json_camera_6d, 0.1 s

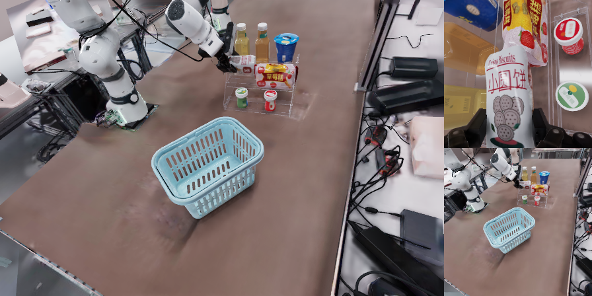R 60 -373 1062, 57 20 79, -15 98 -14, 49. Camera 743, -13 -66 -74
{"arm": {"position": [0.060, -0.373, 1.062], "rotation": [0.805, 0.040, -0.593, -0.149, 0.979, -0.136], "gripper": 0.049}}

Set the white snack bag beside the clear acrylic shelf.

{"arm": {"position": [0.063, -0.379, 1.058], "rotation": [0.800, 0.037, -0.599, -0.142, 0.981, -0.130], "gripper": 0.009}}
